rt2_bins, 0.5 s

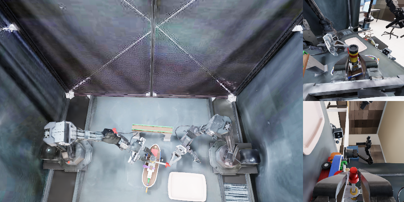R -55 -116 100, -82 57 1, 1 1 100, 14. L -40 -6 156, -43 -86 -26, -90 44 0, 29. Camera -222 6 1251, 44 0 -90, 2 -100 1

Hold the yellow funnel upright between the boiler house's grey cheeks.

0 128 128 128 128 128 128 255 128 127 126 127 127 128 255
